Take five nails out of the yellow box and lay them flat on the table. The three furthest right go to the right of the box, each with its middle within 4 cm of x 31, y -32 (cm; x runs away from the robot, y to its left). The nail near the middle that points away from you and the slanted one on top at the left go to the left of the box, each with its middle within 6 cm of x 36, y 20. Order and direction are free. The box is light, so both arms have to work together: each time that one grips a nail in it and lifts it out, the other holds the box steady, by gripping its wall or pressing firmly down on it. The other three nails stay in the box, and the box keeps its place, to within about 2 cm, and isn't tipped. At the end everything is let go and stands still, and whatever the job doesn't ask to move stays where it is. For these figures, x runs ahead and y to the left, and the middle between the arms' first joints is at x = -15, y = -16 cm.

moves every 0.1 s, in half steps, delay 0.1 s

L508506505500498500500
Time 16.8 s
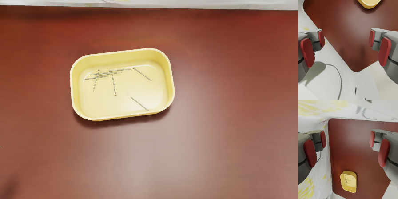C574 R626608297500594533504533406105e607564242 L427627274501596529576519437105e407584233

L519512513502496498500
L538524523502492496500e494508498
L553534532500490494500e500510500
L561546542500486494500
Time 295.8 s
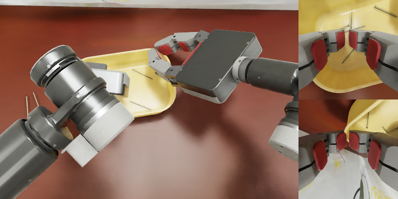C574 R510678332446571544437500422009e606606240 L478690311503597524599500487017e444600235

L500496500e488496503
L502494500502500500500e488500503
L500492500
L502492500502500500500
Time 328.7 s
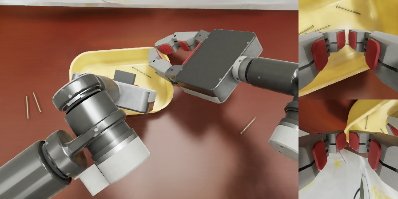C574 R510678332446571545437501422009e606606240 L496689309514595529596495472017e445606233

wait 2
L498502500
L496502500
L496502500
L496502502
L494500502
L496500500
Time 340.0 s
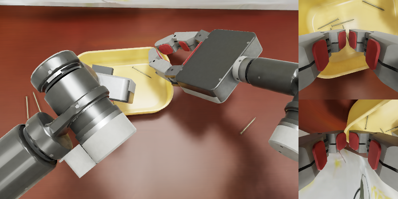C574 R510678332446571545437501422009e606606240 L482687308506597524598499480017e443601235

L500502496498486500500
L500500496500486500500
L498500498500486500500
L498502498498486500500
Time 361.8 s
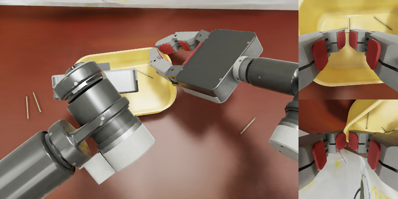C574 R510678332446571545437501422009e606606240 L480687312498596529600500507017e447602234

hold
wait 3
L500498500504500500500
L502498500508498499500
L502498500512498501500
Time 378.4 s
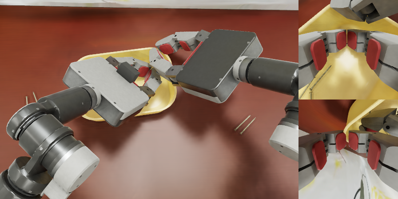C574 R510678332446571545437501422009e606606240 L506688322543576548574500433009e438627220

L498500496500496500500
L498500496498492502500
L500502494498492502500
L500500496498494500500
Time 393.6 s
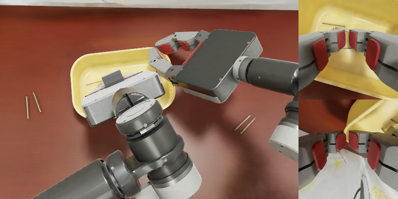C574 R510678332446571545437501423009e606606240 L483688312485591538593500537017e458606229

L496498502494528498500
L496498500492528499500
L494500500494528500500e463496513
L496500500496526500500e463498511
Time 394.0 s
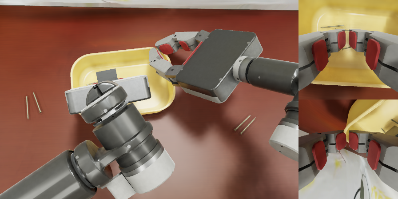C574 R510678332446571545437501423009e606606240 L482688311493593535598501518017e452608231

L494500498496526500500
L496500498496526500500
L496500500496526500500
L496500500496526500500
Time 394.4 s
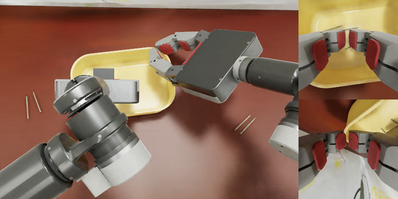C574 R510678332446571545437501423009e606606240 L482688311501595532600501495017e444607233

L494500498496526500500
L496498498496526500500
L496498498496526500500
L496500498496526500500
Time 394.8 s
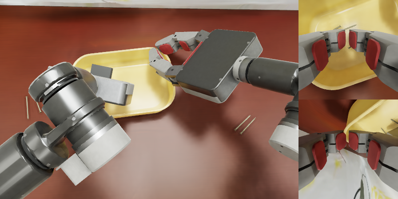C574 R510678332446571545437501423009e606606240 L482688311507596528596500474017e440605234

L496502498496526502500
L498500496496526502500
L498498498498514500500
L498500498500512500500
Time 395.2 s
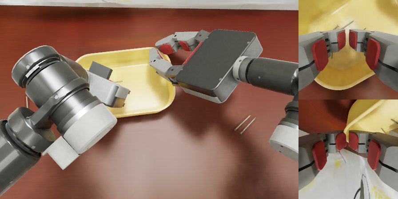C574 R510678332446571545437501423009e606606240 L481688310511597524590500456017e438601236

L498502496498520502500
L498500498498516500500
L498498498500516500500
L498502496498520502500
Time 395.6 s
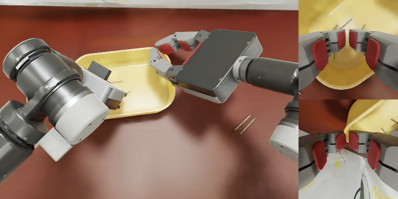C574 R510678332446571545437501423009e606606240 L481689309513597521584500445017e437599236

L500502496498518502500
L500498498498516500500
L498500496498518500500
L498500496500518502500
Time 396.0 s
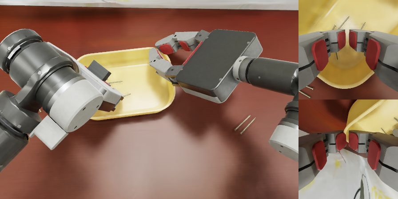C574 R510678332446571545437501423009e606606240 L480689309516597518575500433017e437597237

L498500498500508502500
hold
hold
hold
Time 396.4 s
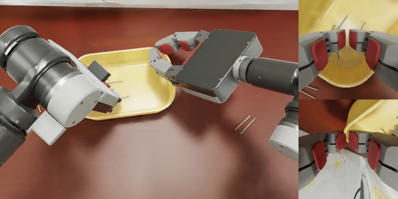C574 R510678332446571545437501423009e606606240 L480689308516597517571500429017e438595237

L500498500
hold
L500496500
hold
L500498500500504500500
L502500498500510500500
L502500496500510500500
L500500496500506500500
L502500496500506500500
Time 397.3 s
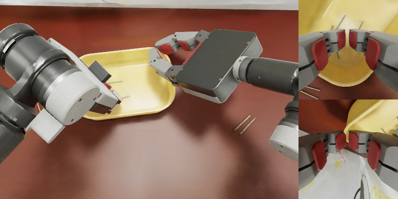C574 R510678332446571545437501423009e606606240 L481689308517597516567501426017e438595238

L502500496500510500500
L500500496500510500500
hold
hold
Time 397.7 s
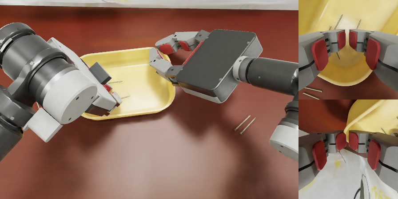C574 R510678332446571545437501423009e606606240 L481689307518597515562501422017e437595238

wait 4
L500502500
L498502500
L498502498
L500504500
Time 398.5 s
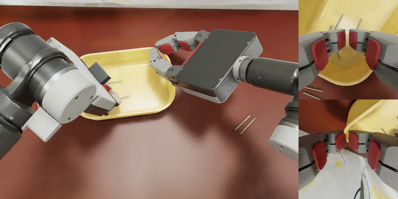C574 R510678332446571545437501423009e606606240 L480689307518597515562501422017e437595238

L500504500
L498504500
L500506500
L502504500
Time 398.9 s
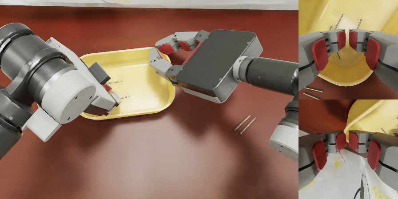C574 R510678332446571545437501423009e606606240 L480689307518597515562501422017e437595238

L500504498
hold
hold
hold
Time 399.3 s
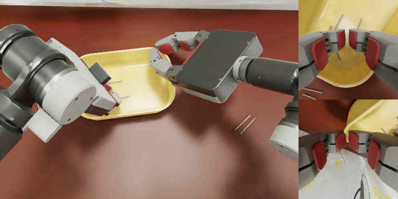C574 R510678332446571545437501423009e606606240 L481689307518597515562501421017e436595237

hold
L498500500502494498500
L498500502502486496500
L496502500502484496500
L498500500504484496500
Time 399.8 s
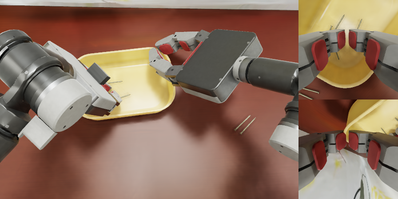C574 R510678332446571545437501423009e606606240 L481689307519597517566500425017e435598237

L498502500504484496500
L496502498504484498500
L498500498504484498500
L498502500504484498500
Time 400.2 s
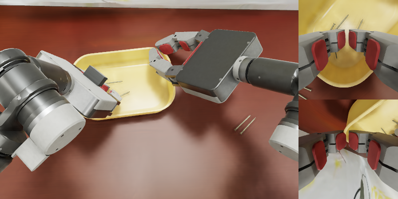C574 R510678332446571545437501423009e606606240 L480689308519596523576500436017e430605234

L498502500502490498500
hold
hold
hold
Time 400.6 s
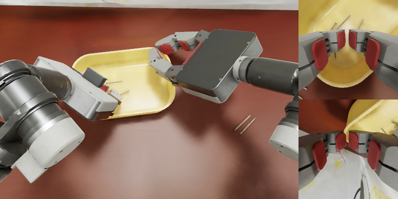C574 R510678332446571545437501423009e606606240 L480689308519595525580500440017e429608233

L500500500500490500500
L498500498502480500500
L498500498502478500500
L498502498500476498500
L498500500502476498500
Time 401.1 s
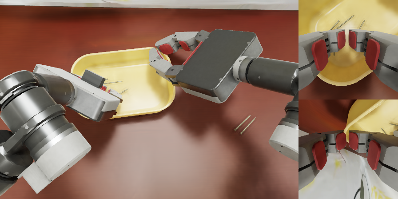C574 R510678332446571545437501423009e606606240 L479689308515595528588500453017e430611232

L498500500502476500500
L500502496500478500500
L500500498500478500500
L498500498502476500500
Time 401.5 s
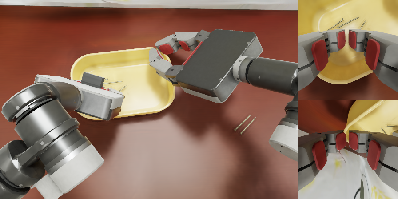C574 R510678332446571545437501423009e606606240 L478689308510594531595500470017e433613231

L500500498502476500500
L502502498500488500500
hold
hold
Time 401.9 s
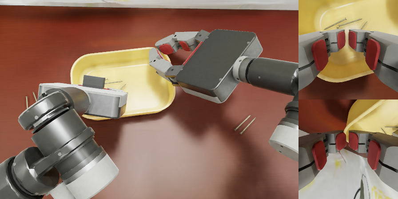C574 R510678332446571545437501423009e606606240 L478689307506594533598500483017e436614230

hold
L498500500500488500500
L498500498502478500500
L500500498502476500500
L500500498500476500500
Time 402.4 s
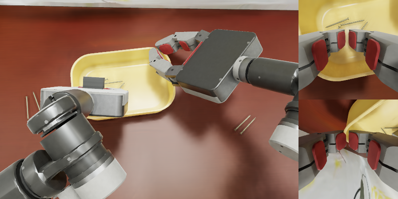C574 R510678332446571545437501423009e606606240 L478689307503594534600500491017e438615229

L500500496500476500500
L502500498502476500500
L500500498502476500500
L500500496500476500500
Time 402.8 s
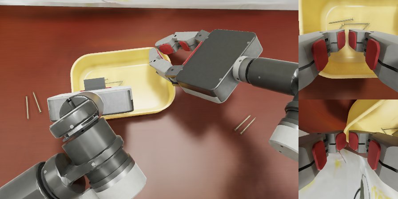C574 R510678332446571545437501423009e606606240 L477689307495594535599500513017e444614229

L500500498500476500500
L500500498502476500500
L502500498502476500500
L502500498500476500500
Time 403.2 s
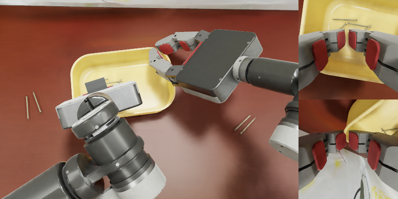C574 R510678332446571545437501423009e606606240 L477689306489593534595500532017e449613229

L502500498500488500500
hold
hold
hold
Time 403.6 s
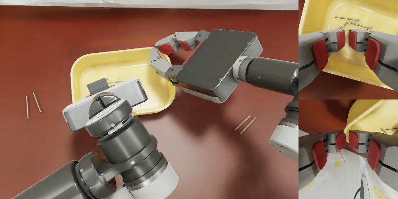C574 R510678332446571545437501423009e606606240 L477689306486593533592500539017e452611229

hold
L500500502
L500500504502498502500
hold
L502500504
L502500504
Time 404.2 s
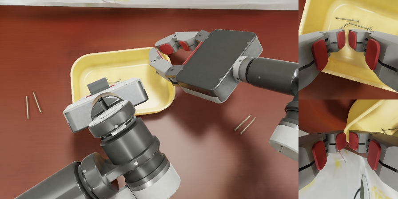C574 R510678332446571545437501423009e606606240 L477689306485593534592500540017e453611229

L500500504500498500500
L500500504
L502500504502498500500
L502498504
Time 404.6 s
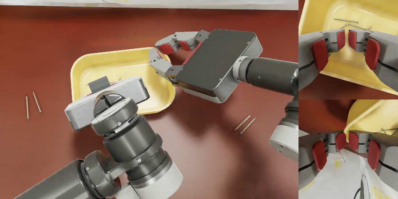C574 R510678332446571545437501423009e606606240 L477689307484593534591501540017e453610229

L500500504502498500500e496492506
L500500506
L498498506500498502500
L500500502
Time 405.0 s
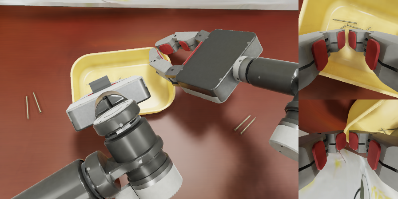C574 R510678332446571545437501423009e606606240 L477689308484592535591500542017e453609230

hold
hold
hold
L500500502
L498500504
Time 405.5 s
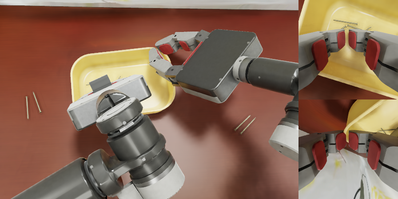C574 R510678332446571545437501423009e606606240 L477689308483592535591501542017e454608230

L498500504
L498500504
L498500504
L500500504
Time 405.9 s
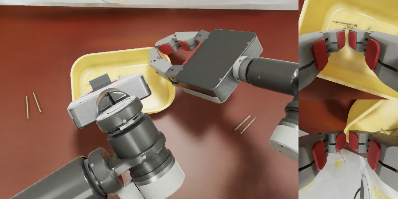C574 R510678332446571545437501423009e606606240 L477689309483592535591501542017e454608230

L500500504
L498500504
L498500504
hold
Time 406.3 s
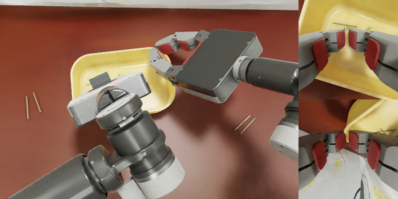C574 R510678332446571545437501423009e606606240 L477689310483592535591501542017e454607230

hold
hold
hold
L500500500504500496500
L500502500506500494500
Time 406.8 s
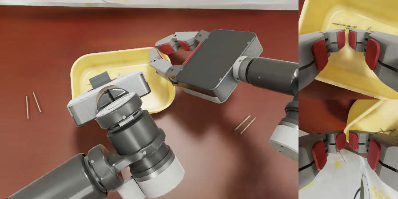C574 R510678332446571545437501423009e606606240 L477689310484592535591500542017e453608230

L498504500504500494500
L500500500505500492500
L500500498504500494500
hold
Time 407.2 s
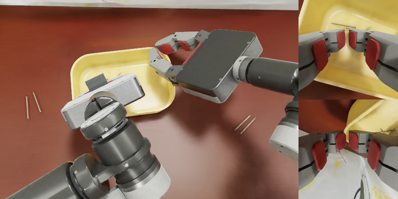C574 R510678332446571545437501423009e606606240 L477689310488592538591494542017e449612229

hold
hold
L500496500500500500500
L500494500498500502500
L500494500496500502500
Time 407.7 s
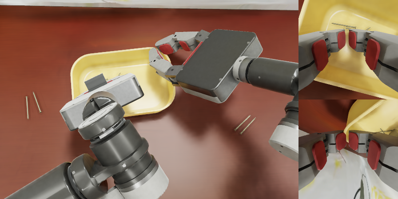C574 R510678332446571545437501423009e606606240 L477689310488592538591494542017e449613229

L500494500496500502500
L500490502494500504500
L500486502492500507500
L506488504496514502500
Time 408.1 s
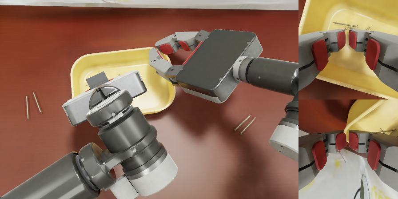C574 R510678332446571545437501423009e606606240 L476689310485593533591500542017e452608231

L510496503498528498500
L506500502496530498500
L506500504496530498500
L508498503498530498500
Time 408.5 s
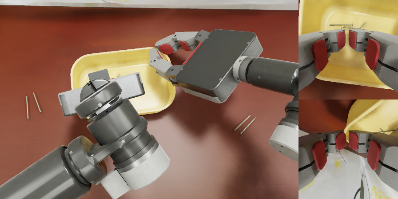C574 R510678332446571545437501423009e606606240 L478688310491594532597501523017e449606232

L508498501498528500500
L506500502496530500500
L506500504496530498500
L502498502498516500500
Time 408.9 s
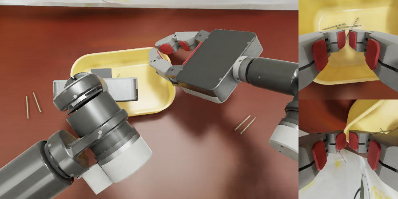C574 R510678332446571545437501423009e606606240 L481688310500595530600501499017e445606233

L502498500498514500500
L506498502498520500500
L504498502500518500500
L506498502498518500500
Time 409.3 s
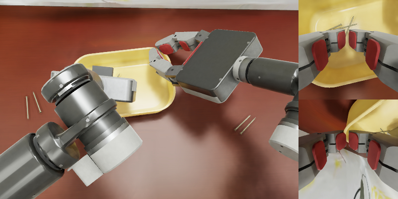C574 R510678332446571545437501423009e606606240 L482688310503596528599501486017e443604234

L504498500498516500500
L504496502500514500500
L504500500498514500500
L502498500498514500500
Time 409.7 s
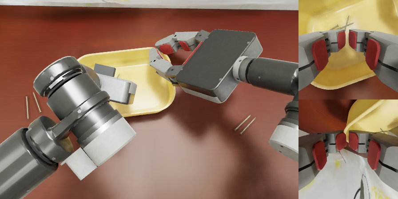C574 R510678332446571545437501423009e606606240 L483688310507596526596501474017e442603235

L504498502500514500500
L504498502500514500500
L504498500498516500500
L502498500498510500500
